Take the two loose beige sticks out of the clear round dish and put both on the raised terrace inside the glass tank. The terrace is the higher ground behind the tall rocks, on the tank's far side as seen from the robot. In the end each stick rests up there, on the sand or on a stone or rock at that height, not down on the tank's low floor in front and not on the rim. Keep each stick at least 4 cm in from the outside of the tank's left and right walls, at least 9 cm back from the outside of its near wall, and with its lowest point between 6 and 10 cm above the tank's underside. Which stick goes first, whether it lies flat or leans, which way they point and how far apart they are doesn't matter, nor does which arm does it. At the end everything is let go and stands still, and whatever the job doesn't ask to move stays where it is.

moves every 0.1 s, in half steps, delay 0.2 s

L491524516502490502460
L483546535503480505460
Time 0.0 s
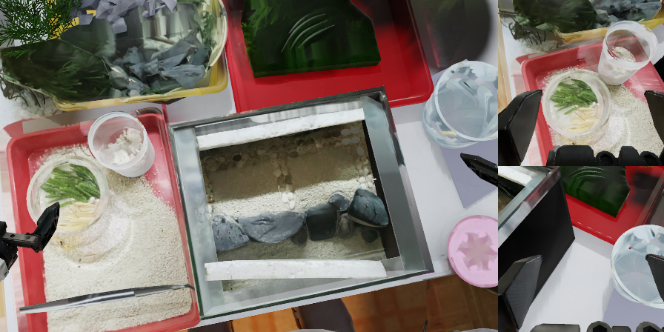C577 R584660299443559557574506567082e596650235 L432664274513563576599496487082e437656211

L482552537503478505468
L479554534500470508488
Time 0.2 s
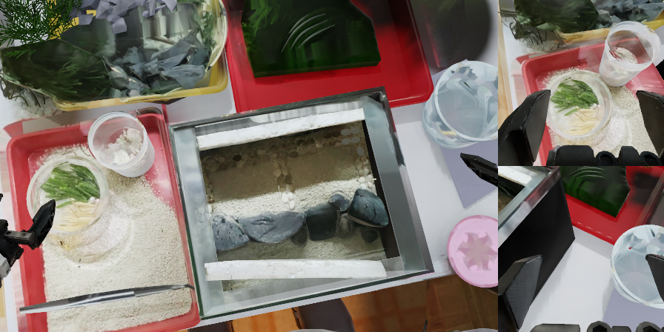C577 R584660299443559557574506567082e596650235 L431667276511563577599495490059e437658212

L479560534501464506500
L487544526499472504500
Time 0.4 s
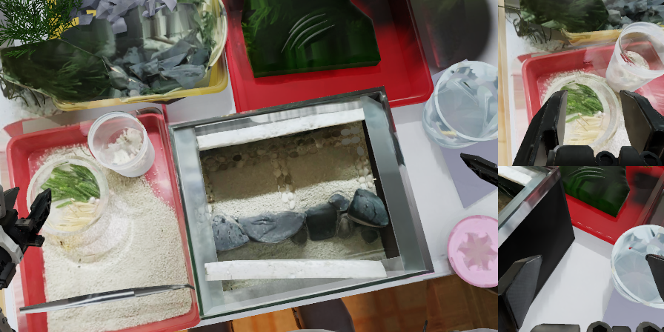C577 R584660299443559557574506567082e596650235 L430672280505562578600496497039e439664215

L485542515497470504500
L485544513495466503500e523532517
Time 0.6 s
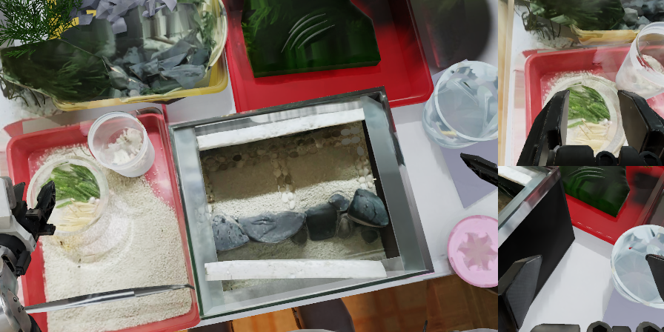C577 R584660299443559557574506567082e596650235 L429677283498562578600495506038e441669219

L506558511493464496500
L505560503489462496500
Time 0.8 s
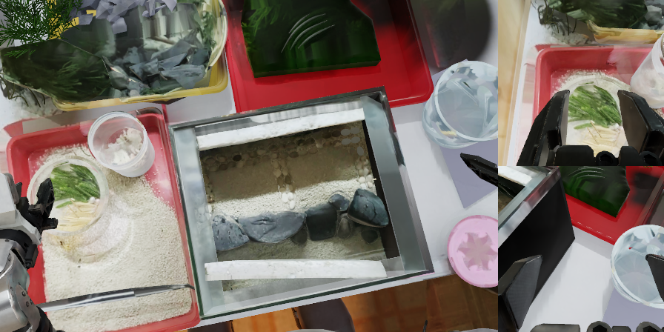C577 R584660299443559557574506567082e596650235 L427681284488563577599498517038e444672221

L513554495487468493500
L513546488487474493500
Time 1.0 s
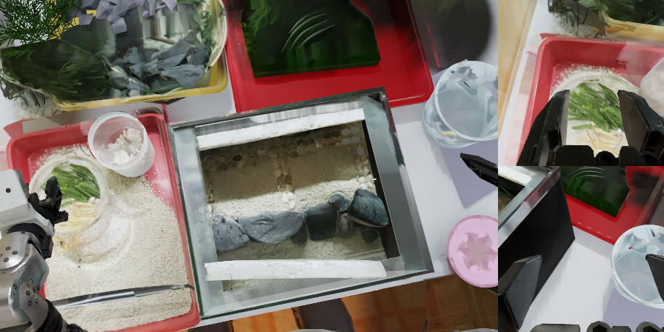C577 R584660299443559557574506567082e596650235 L426687285479565573596498529038e446675223

L513536488489478496500
L513528488490484498500
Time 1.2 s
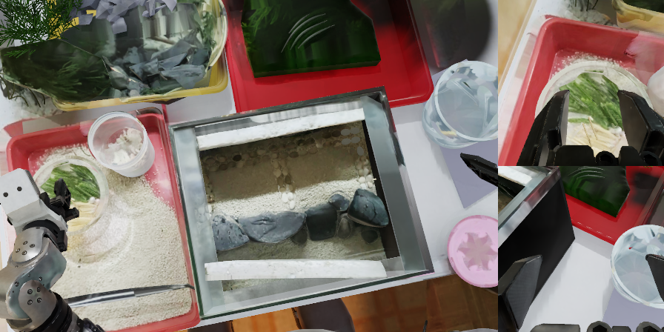C577 R584660299443559557574506567082e596650235 L427692284473569568592497539038e449678224

L514520491490490498500
L512514492492494498500
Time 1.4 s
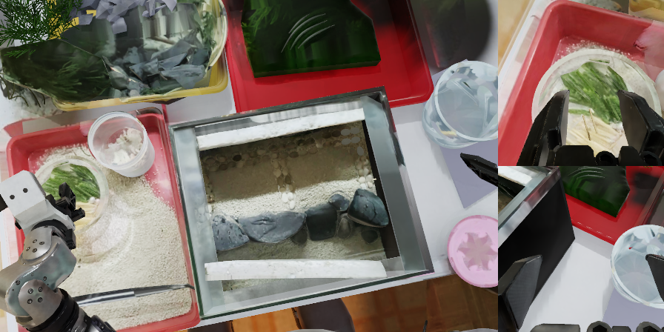C577 R584660299443559557574506567082e596650235 L428694283470571564589497545038e451680225

L513512497493496496500e494500489
L513510498494496499500e491498484
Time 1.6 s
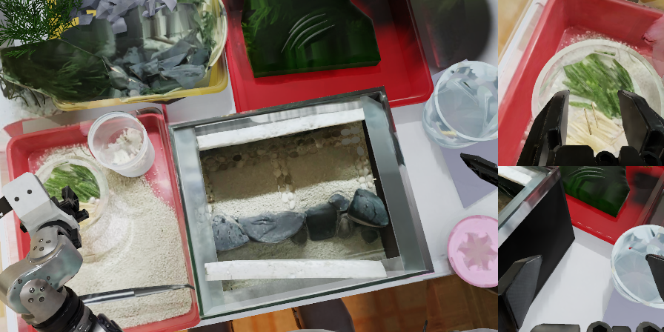C577 R584660299443559557574506567082e596650235 L428697281467573559587499550038e452681225

L515510499494496499500
L520512500496496497500
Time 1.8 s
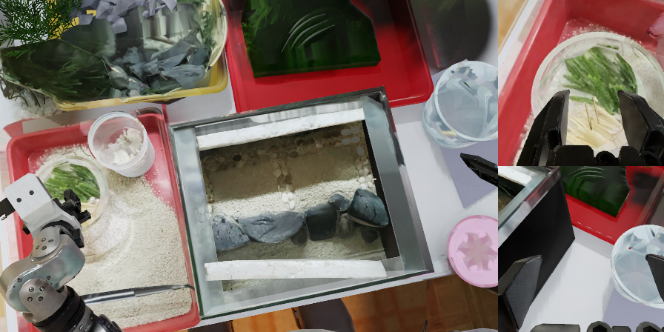C577 R584660299443559557574506567082e596650235 L428698280466575556585500552038e452682225

L514506501
L511502504e490494488
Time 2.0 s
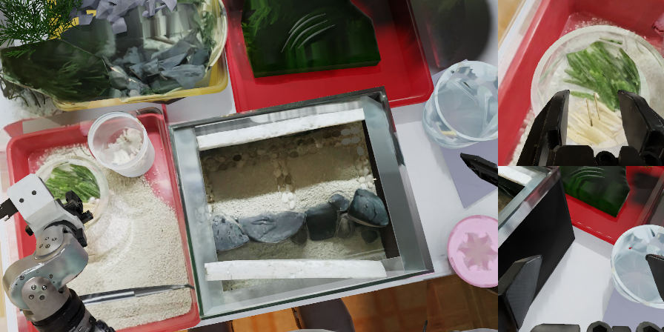C577 R584660299443559557574506567082e596650235 L429699279465576554584500554038e452681223

L507498506e488492489
L509496508
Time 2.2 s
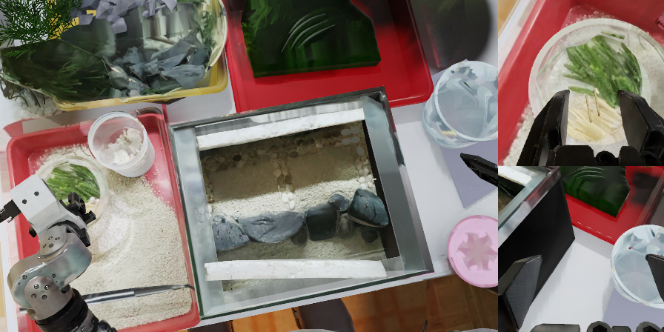C577 R584660299443559557574506567082e596650235 L429700279465577553583500556037e452682223

L514496509502506498500
L511496506
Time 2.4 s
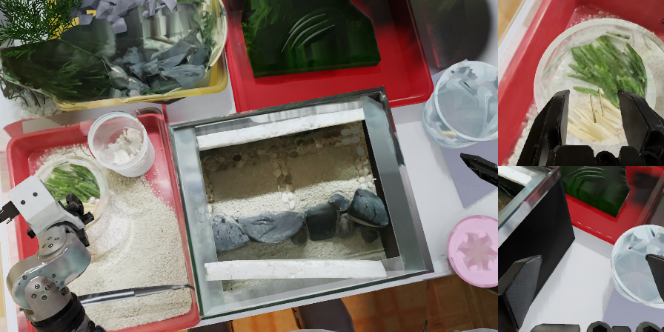C577 R584660299443559557574506567082e596650235 L429700278464577552583501556037e451681222

L509496508
L507496507
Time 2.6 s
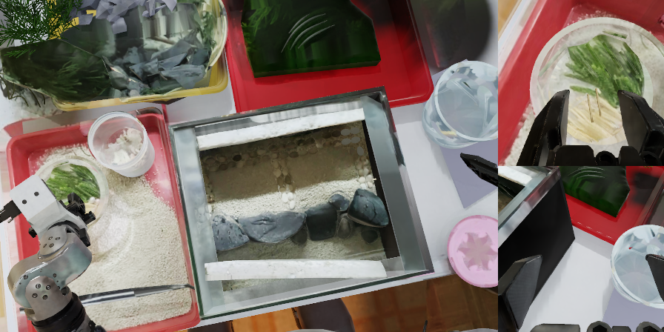C577 R584660299443559557574506567082e596650235 L429701279465577552583500556037e451681222

L505496505
L505494505
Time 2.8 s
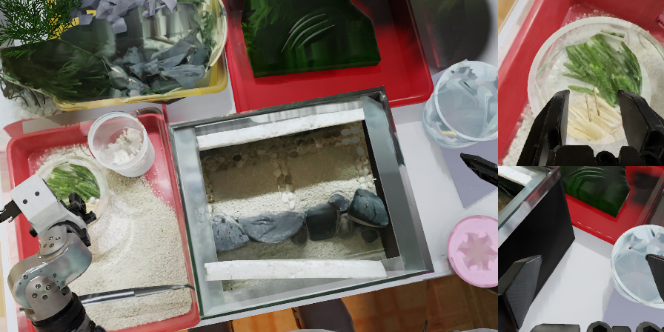C577 R584660299443559557574506567082e596650235 L430701279465578553583500555037e451681222

L505494505
L505494505
L505494505
L505494507
L507494507
L505494505
L505494505
L505510505496494497489
L505524505491486494489
L507522507491486494494
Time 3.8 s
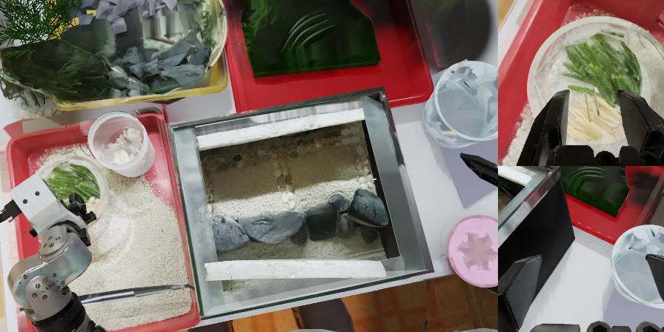C577 R584660299443559557574506567082e596650235 L430701279465578552583500556035e451681222

L505520505491488496500
L503518505491488496500e498494508
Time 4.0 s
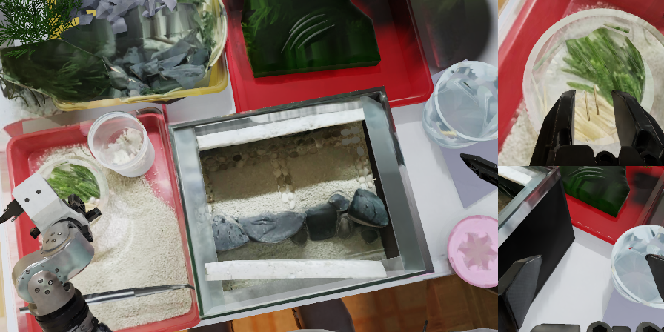C577 R584660299443559557574506567082e596650235 L430703279465580549581499559028e451681223

L505520505491488496500e498496508
L505514507495490497500
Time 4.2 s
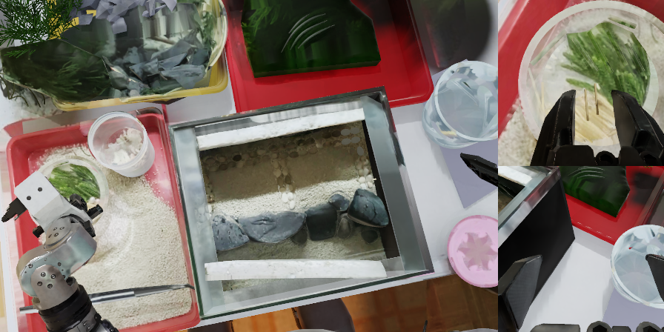C577 R584660299443559557574506567082e596650235 L430705279464582544578500563027e452682224

L511512508
L509510504
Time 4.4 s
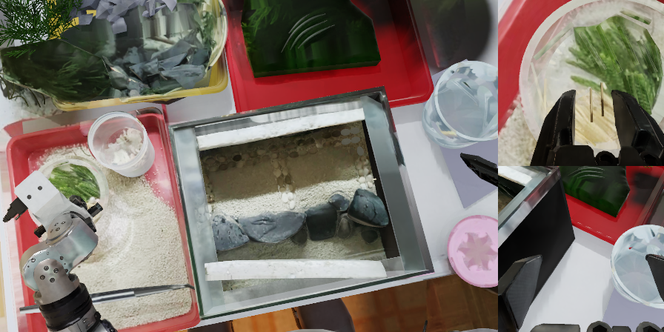C577 R584660299443559557574506567082e596650235 L429707278463584539575502567027e452681224

L510510502
L512510502
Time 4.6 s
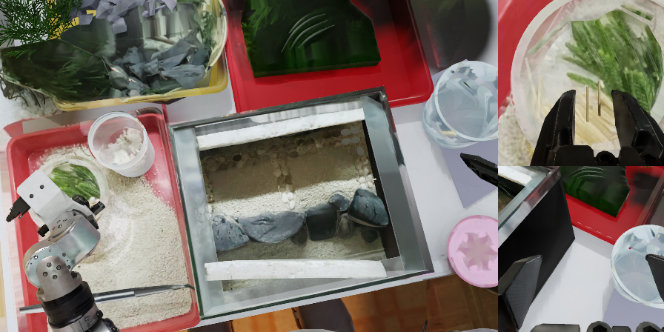C577 R584660299443559557574506567082e596650235 L430708278464585538573501568027e452681225

L509506504
L509506504
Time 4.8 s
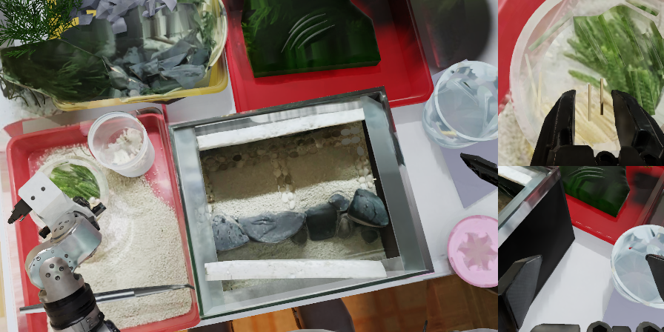C577 R584660299443559557574506567082e596650235 L430709278463585538573501569027e453682224

L509506504
L512506502
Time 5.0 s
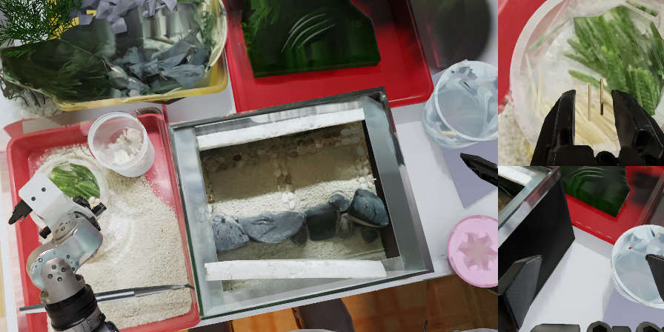C577 R584660299443559557574506567082e596650235 L430709278462584539573501569027e453682224

L512506502
L512506502
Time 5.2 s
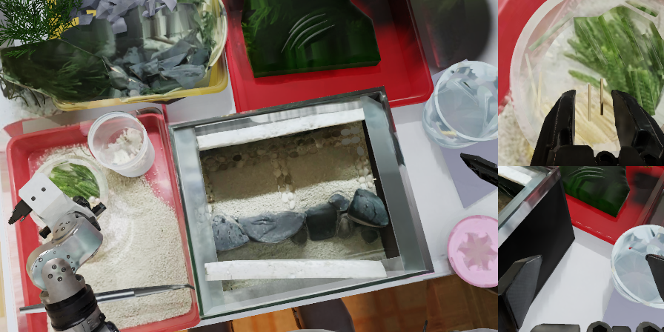C577 R584660299443559557574506567082e596650235 L430710278462584539573501569027e453682224

L512506502
L512506502
L512506502
L512506502
L512506502
L510506502
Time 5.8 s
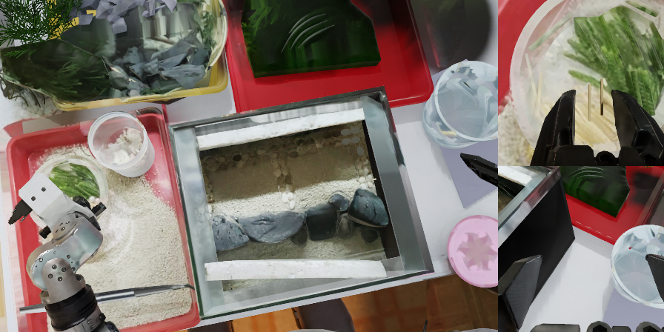C577 R584660299443559557574506567082e596650235 L430710278462584539573501569027e453682224

L508506502
L506504501
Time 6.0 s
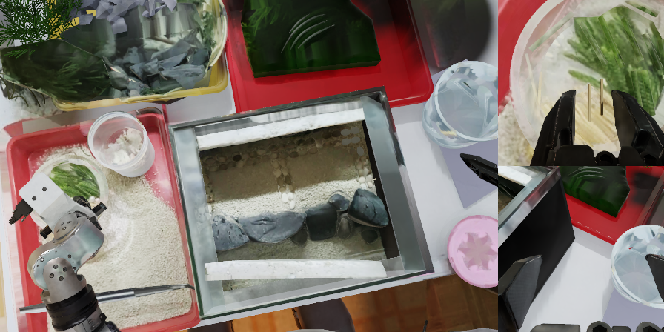C577 R584660299443559557574506567082e596650235 L430709278461584539573502569027e453682224

L506504501
L506504501
L506504501
L506504501
L506504501
L506504501
L506504501
L506504501
L506504501
L506506499
L509508498
L508508500498502498494
L506508499498502498494
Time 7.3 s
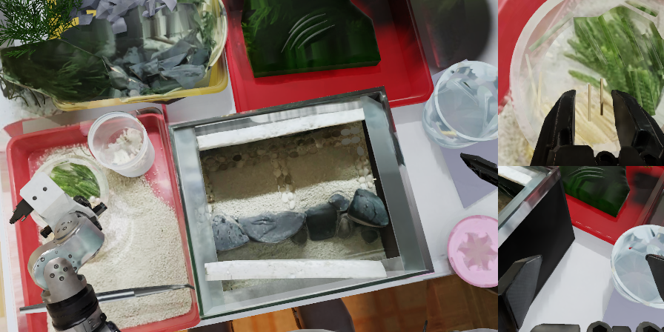C577 R584660299443559557574506567082e596650235 L430710278461584539573502569027e453682224

L506508499498502498488
L506508499498502498488
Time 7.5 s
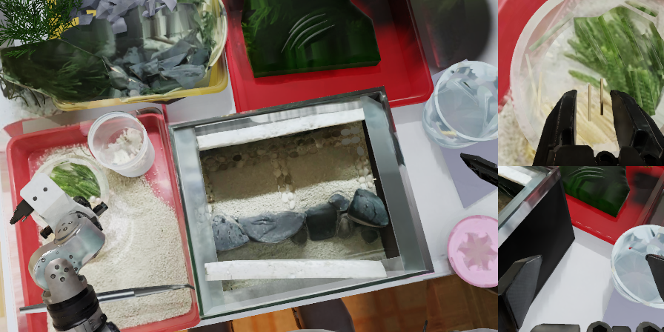C577 R584660299443559557574506567082e596650235 L430709278461583539573502569024e453683223

L506508499498502498490
L508508500499502496492
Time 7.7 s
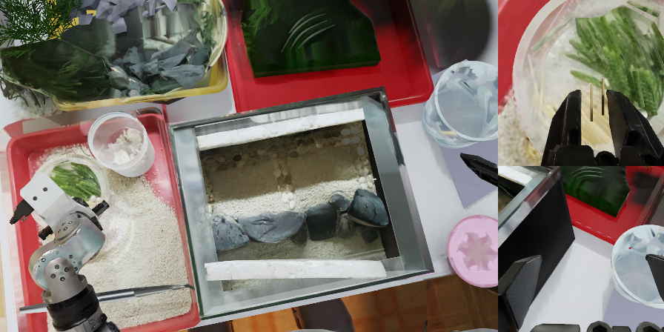C577 R584660299443559557574506567082e596650235 L430709278461583539573502569017e453683223

L510508500499502496494
L510508500499504496495
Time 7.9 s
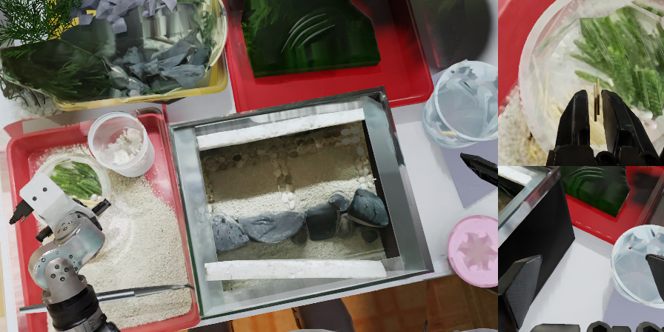C577 R584660299443559557574506567082e596650235 L430709278460583539572502569008e453683223

L510508500
L510508500
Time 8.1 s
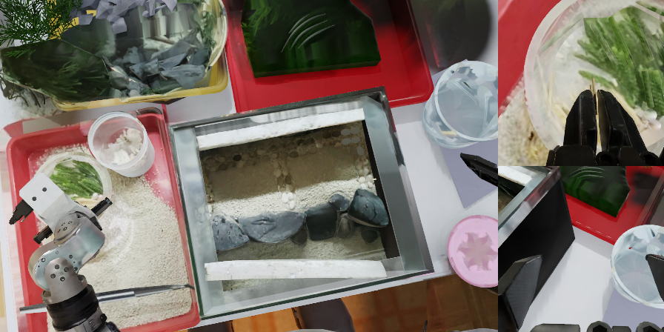C577 R584660299443559557574506567082e596650235 L430709278460583539572503569004e453683223

L510508500
L504488509504516501504
L496468518511528508500
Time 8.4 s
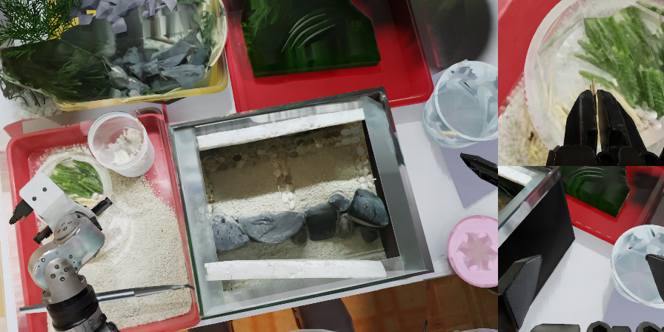C577 R584660299443559557574506567082e596650235 L430709278460583539572502569003e453682223

L494454521512536513500
L485440522514534519500
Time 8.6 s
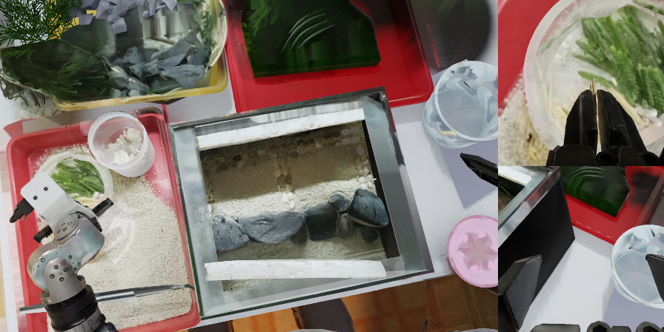C577 R584660299443559557574506567082e596650235 L430709279462583540574502567003e453682223

L490436520512536519500
L496434522512538519500
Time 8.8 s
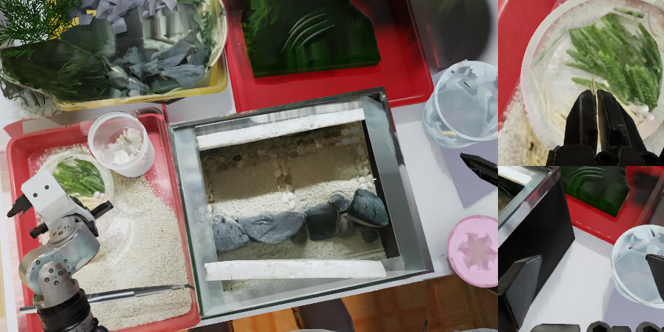C577 R584660299443559557574506567082e596650235 L430706280466581548583502555003e450680222

L497452516509524514500
L496470509506510509500e483478492
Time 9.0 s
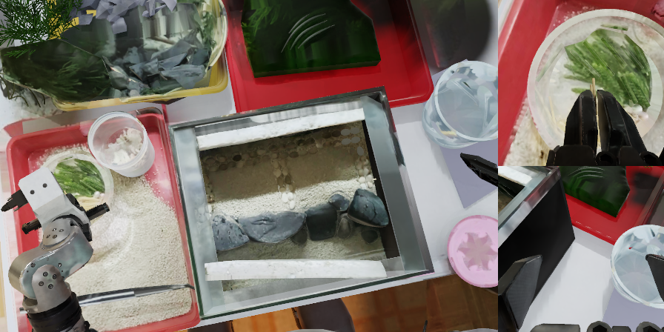C577 R584660299443559557574506567082e596650235 L430702282469578554589504546003e448678221

L494480507505500503500e489486494
L493482505505498503500
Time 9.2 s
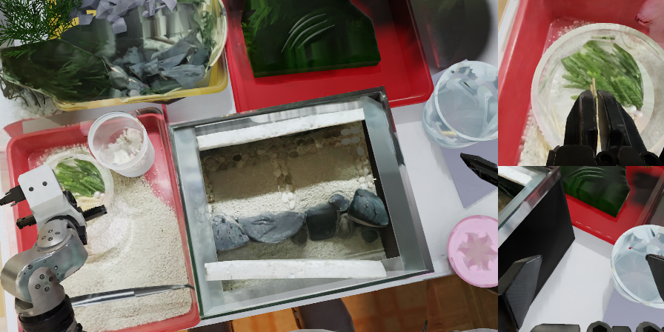C577 R584660299443559557574506567082e596650235 L430700282470577557592507538003e446676221

L495486505506498501500
L491484504505498503500
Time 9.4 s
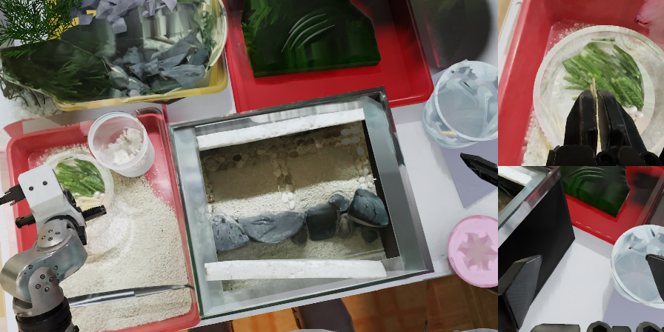C577 R584660299443559557574506567082e596650235 L430699282470576557592508538003e445675220

L491482504505498503500
L489482504505496503500
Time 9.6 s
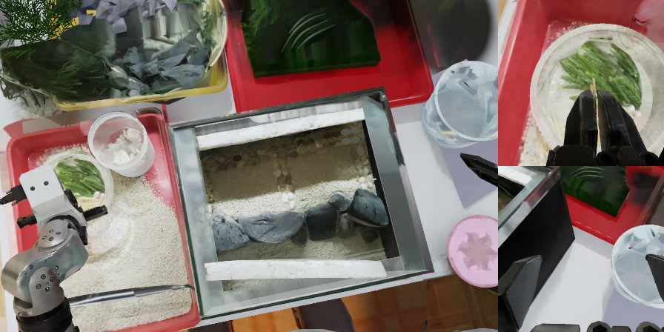C577 R584660299443559557574506567082e596650235 L431700283471577557592507538003e445675220

L489482504505496503500
L489482504505496503500
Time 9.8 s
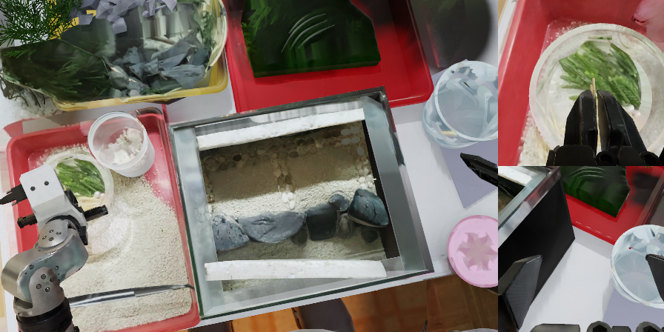C577 R584660299443559557574506567082e596650235 L431700283471577557592507537003e445675220

L489482504505496503500
L489482506505496503500
L489482506505498503500
L496464511507512507500
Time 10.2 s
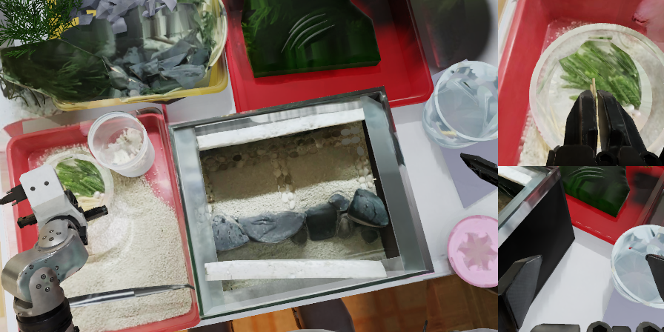C577 R584660299443559557574506567082e596650235 L431700283471577557592507538003e445674220

L501442516509526514500
L506426520508538520500
L514422521508540520500e469434494
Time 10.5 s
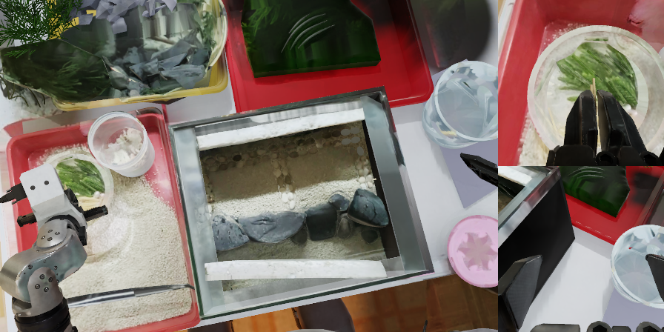C577 R584660299443559557574506567082e596650235 L431698283473576559594507533003e444673220

L520420522507540518500e472428496
L525420526507540516500
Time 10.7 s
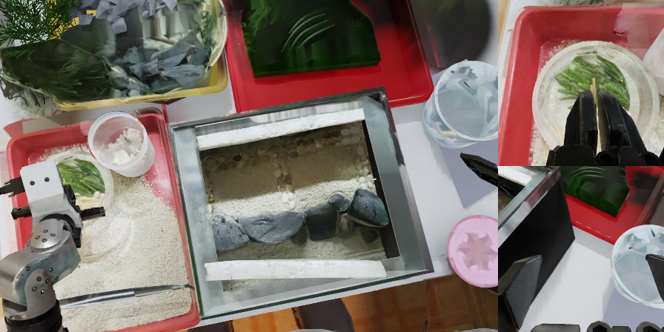C577 R584660299443559557574506567082e596650235 L433692285477574564597511521003e442669220

L540422526508544512500
L534424521507540516500
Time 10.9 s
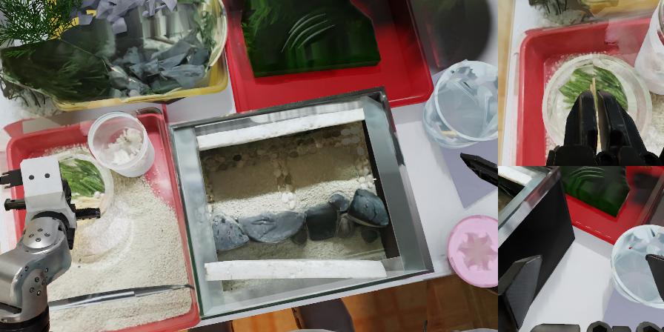C577 R584660299443559557574506567082e596650235 L434686286482572567598516509003e439663220

L542426517505540515500
L548428516503540515500e496436509
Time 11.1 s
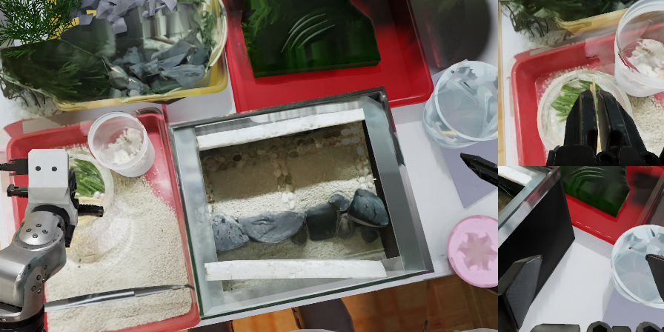C577 R584660299443559557574506567082e596650235 L439680289490571570598519495003e438658221

L553436511501540515500e500438510
L558444508500540512500
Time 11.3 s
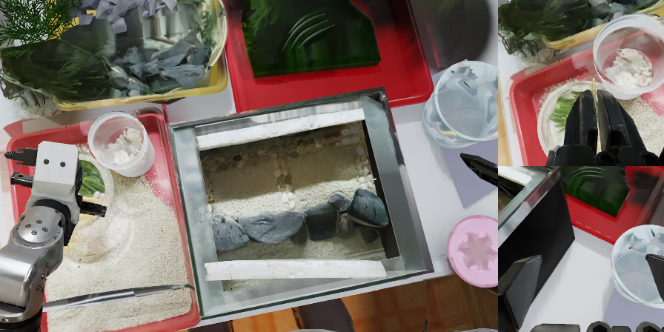C577 R584660299443559557574506567082e596650235 L444674290497570571596522482003e438653222

L564452505498540512500
L563450503500538512500
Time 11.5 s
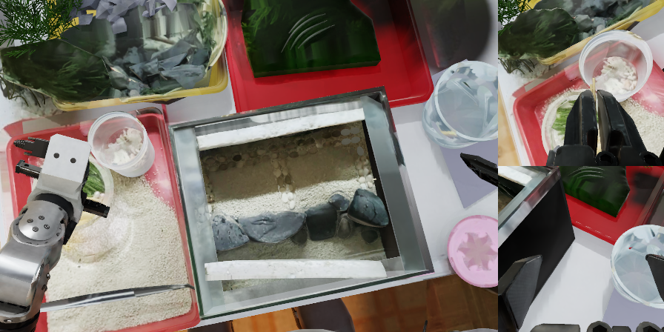C577 R584660299443559557574506567082e596650235 L449669291504571570592525469003e438648224

L538466502500524508500
L538468502500524510500
